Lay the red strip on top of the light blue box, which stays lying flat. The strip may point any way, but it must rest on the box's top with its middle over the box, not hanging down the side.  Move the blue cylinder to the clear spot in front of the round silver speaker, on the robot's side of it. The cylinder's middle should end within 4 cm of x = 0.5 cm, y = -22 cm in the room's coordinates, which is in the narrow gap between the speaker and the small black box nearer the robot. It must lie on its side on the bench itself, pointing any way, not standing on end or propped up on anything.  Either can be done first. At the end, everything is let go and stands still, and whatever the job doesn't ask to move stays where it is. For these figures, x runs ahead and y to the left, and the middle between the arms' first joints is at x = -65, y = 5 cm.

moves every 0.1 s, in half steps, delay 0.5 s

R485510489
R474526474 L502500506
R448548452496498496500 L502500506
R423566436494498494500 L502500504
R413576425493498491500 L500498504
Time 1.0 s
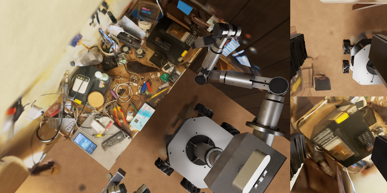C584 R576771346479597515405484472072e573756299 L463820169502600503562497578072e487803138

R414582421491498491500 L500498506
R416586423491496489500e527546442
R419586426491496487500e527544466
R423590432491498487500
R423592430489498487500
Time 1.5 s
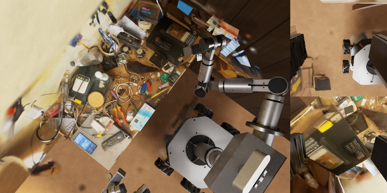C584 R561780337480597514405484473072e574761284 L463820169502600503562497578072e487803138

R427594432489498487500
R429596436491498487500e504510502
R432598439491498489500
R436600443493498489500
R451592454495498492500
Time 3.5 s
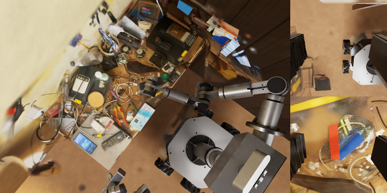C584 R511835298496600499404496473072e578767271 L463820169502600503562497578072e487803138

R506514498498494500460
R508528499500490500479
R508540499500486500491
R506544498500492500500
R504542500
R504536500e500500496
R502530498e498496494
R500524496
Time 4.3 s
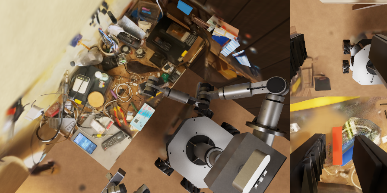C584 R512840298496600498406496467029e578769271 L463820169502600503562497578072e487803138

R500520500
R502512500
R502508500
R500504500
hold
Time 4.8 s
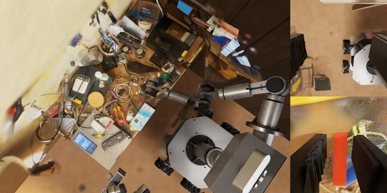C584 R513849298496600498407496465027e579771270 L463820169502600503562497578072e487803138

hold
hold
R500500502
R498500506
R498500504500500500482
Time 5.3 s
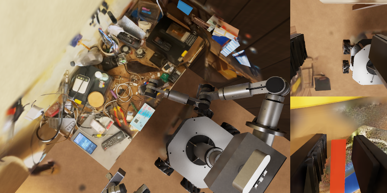C584 R513851297496600498407495464027e580772271 L463820169502600503562497578072e487803138

R500500502500500500482
R500500500500500500494
R500500500500500500495
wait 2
R500484496500500500504
R500466494
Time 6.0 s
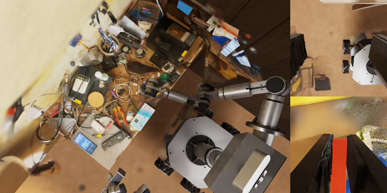C584 R513852297496600498407496464014e579771271 L463820169502600503562497578072e487803138

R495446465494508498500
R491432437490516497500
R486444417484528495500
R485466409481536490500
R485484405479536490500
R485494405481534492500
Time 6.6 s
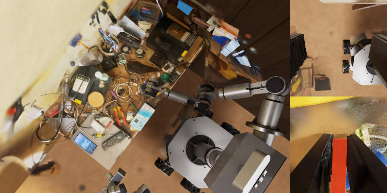C584 R513848296497600497406496466014e579770270 L463820169502600503562497578072e487803138

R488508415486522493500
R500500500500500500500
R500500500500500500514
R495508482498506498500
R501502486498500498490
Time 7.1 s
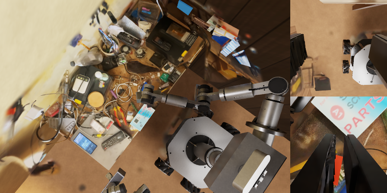C584 R509837273500598481400500496009e576761268 L463820169502600503562497578072e487803138

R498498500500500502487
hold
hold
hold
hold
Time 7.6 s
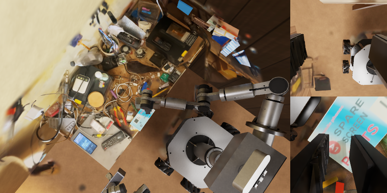C584 R509839264503597476400503502018e575759267 L463820169502600503562497578072e487803138

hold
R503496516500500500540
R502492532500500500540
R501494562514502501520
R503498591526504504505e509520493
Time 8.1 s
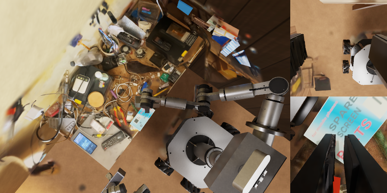C584 R508838266500597477400501503009e575759268 L463820169502600503562497578072e487803138

R506506585528504504500e513532491
R506512573526504504500
R504512550516502503500
R504510530506502500500
R501504514
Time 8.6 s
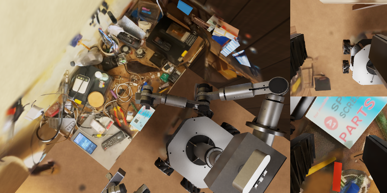C584 R508837276500599484400500503053e576760269 L463820169502600503562497578072e487803138

hold
hold
hold
R500506502500500502472
R498510504500502504472
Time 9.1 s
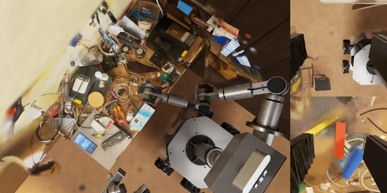C584 R510839289497600498400497505054e578766268 L463820169502600503562497578072e487803138

R500524504500502506491
R498532506501502508500
R502536502
R502534500
R500528500
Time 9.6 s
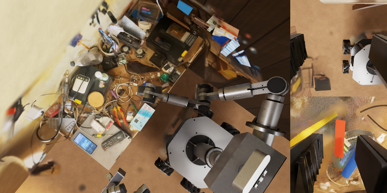C584 R509840290497600499400497506032e578767269 L463820169502600503562497578072e487803138

R502524500
R500518500
R500516500
R500510500e499494492
R500506500e499494492
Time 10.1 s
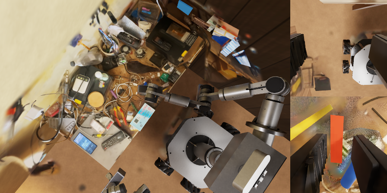C584 R508847291492600500401492507027e581772269 L463820169502600503562497578072e487803138

hold
hold
hold
hold
R500500500500500500482
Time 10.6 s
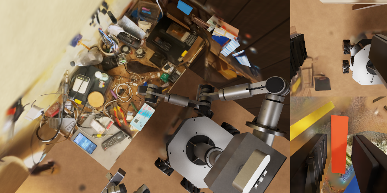C584 R509852292492600500401492507027e581773269 L463820169502600503562497578072e487803138

R500500500500500500482
R500500500500500500495
R500500500500500500496
R500500500500500500495
R500484498500500500504
R500466496
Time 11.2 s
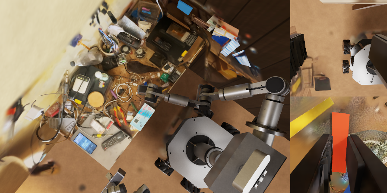C584 R509852292492600500401492507014e580772269 L463820169502600503562497578072e487803138

R498444470496500498500
R496424444492498495500
R492442421486494493500
R491470407481494490500
R495494413485496491500
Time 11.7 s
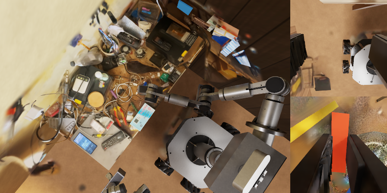C584 R510851292493600500401493507014e580772269 L463820169502600503562497578072e487803138

R496512425490496493500
R498524446
R497528464
R500524480
R501514490
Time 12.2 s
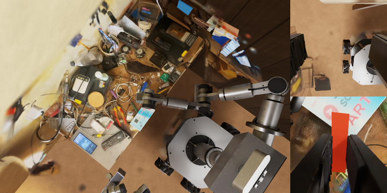C584 R509838273500599488400500504014e577763267 L463820169502600503562497578072e487803138

R500508496
hold
hold
hold
hold
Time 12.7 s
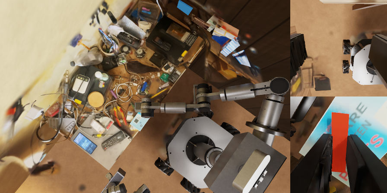C584 R508844261502599485400503502014e575756267 L463820169502600503562497578072e487803138

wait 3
R500500500500500500514
R500498500500500500512
R497480508
R497464516
R490458555506514504516
R483460591511530509516
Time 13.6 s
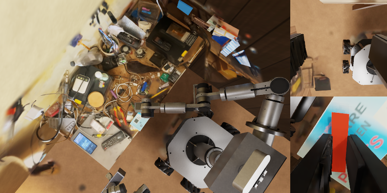C584 R508845261502599485400503502018e574755267 L463820169502600503562497578072e487803138

R482484605517540511500
R481500611519544513500
R486514603515538509500
R487520593512530507500
R491516566508516505500e495496516
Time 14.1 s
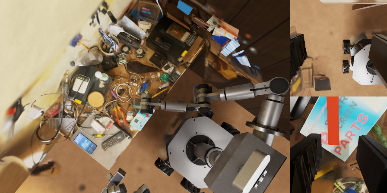C584 R506837269499599488400500510040e575758267 L463820169502600503562497578072e487803138

R495512540504506502500e493488508
R499506514
hold
hold
hold
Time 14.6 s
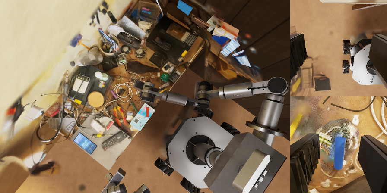C584 R501838296488599504410487541042e577765271 L463820169502600503562497578072e487803138

R498520496500502498490
R496538494500502498490
R498544498
R500546500
R502532500
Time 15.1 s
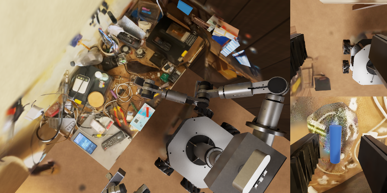C584 R501840300488599505411487543042e576764273 L463820169502600503562497578072e487803138

R502518500
R500510500500500500483e494488498
R500504502500500500483e494486496
R500500496498502500494
hold
